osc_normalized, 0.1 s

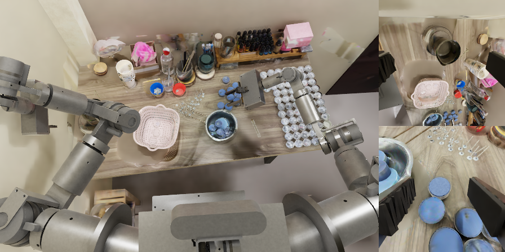R 571 -165 71, -2 77 -64, 100 2 0, 52. L 407 509 389, 32 2 -95, 95 0 32, 96. Camera -48 44 1343, 36 -1 -93, -6 -100 -1

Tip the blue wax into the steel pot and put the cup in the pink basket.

[0.000, 0.016, -0.019, 0.000, 0.000, 0.000, -0.09, 0.000, 0.000, 0.000, 0.000, 0.000, 0.000, -0.98]
